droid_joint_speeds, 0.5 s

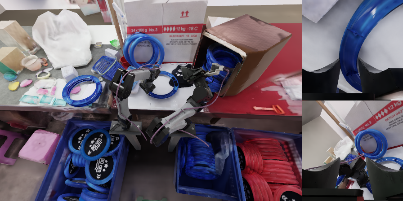R joints -52 32 27 50 -67 85, 212 -182 365, 90 35 28, 44 -61 -66, 60. L joints -31 101 66 -50 -19 -76, 283 45 32, 23 23 -94, 72 -70 0, 40. Camera -299 -40 866, 52 6 -85, 5 -100 -4

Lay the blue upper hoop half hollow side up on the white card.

[0.00, 0.00, 0.00, 0.00, 0.00, 0.00, 0.31, 0.00, 0.02, -0.05, 0.07, 0.00, 0.00, 1.00]
